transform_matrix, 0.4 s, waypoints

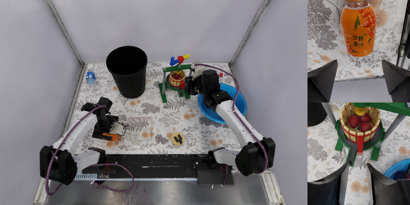R 357 -172 243, 79 39 -48, 44 -90 0, 33. L 157 294 101, -1 -5 -100, -98 19 0, 80. Camera -177 8 961, 51 1 -86, 1 -100 -1
right matrix: 0.433 0.443 0.785 0.357 0.213 -0.897 0.388 -0.172 0.876 -0.001 -0.482 0.243; gripper: 0.033
left matrix: -0.189 -0.982 -0.008 0.157 -0.981 0.189 -0.046 0.294 0.047 0.000 -0.999 0.101; gripper: 0.080

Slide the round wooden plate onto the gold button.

right matrix: 0.502 0.440 0.744 0.353 0.247 -0.898 0.364 -0.179 0.829 0.001 -0.560 0.214; gripper: 0.034
left matrix: -0.184 -0.983 -0.010 0.156 -0.982 0.184 -0.044 0.294 0.045 0.002 -0.999 0.100
